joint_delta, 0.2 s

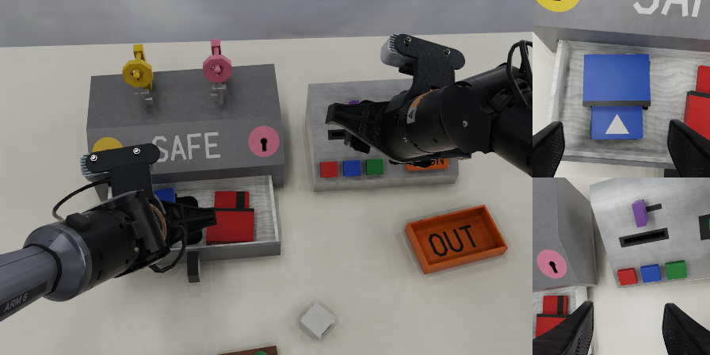R joints 16 101 -72 4 34 31, 401 -103 165, 48 24 -84, -10 -94 -32, 46. L joints -35 99 -49 45 29 -76, 345 169 81, 51 9 -85, 15 -99 -1, 72. Camera -16 37 729, 55 -2 -84, -4 -100 0

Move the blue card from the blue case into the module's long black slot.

R498500501501488503501 L515517482503485509501
